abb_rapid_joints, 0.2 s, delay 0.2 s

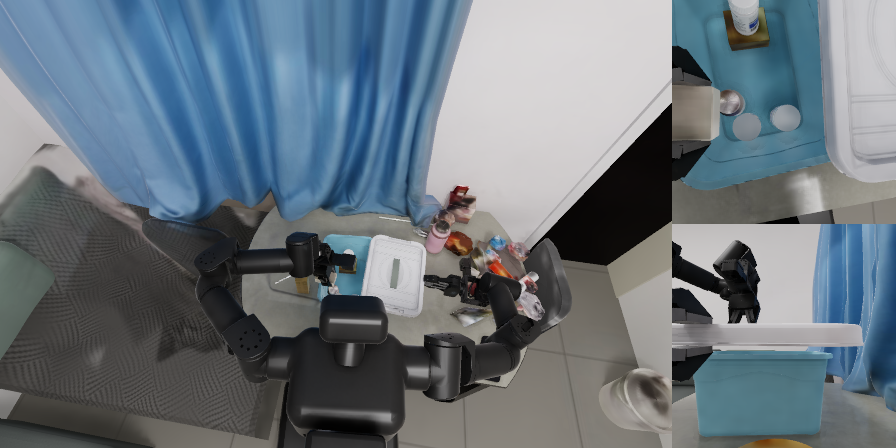R joints -33 -56 43 -61 -79 70 82, 382 -291 193, 15 99 5, 0 5 -100, 20. L joints -80 44 -86 -130 24 70 -56, 357 71 214, -4 -24 -97, -98 20 -1, 43. Camera -187 23 1410, 55 3 -84, 6 -100 1
T_ROB_R: MoveAbsJ [-33.4,-56.3,42.6,-61.3,-79.1,69.6,82.2], vmax, fine, tool0;
T_ROB_R: g_MoveTo 19.6;
T_ROB_L: MoveAbsJ [-79.9,44.2,-85.8,-129.5,24.1,69.7,-56.1], vmax, fine, tool0;
T_ROB_L: g_MoveTo 42.8;

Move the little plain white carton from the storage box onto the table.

T_ROB_R: MoveAbsJ [-36.3,-49.4,41.9,-61.8,-81.3,72.3,75.0], vmax, fine, tool0;
T_ROB_R: g_MoveTo 0.0;
T_ROB_L: MoveAbsJ [-78.5,54.1,-85.3,-140.7,25.1,70.5,-54.6], vmax, fine, tool0;
T_ROB_L: g_MoveTo 31.3;
